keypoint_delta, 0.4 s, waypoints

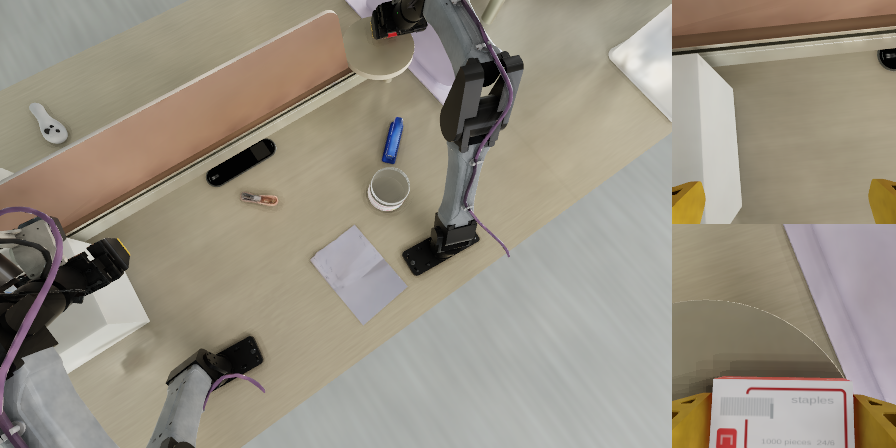R 146 630 677, -14 84 52, 97 1 26, 64. L -423 540 73, -26 83 49, 88 0 47, 78. Camera 800, 1 97 25, 100 -1 0

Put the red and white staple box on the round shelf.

R497499497505499505497498501 L500500500504500502496500497
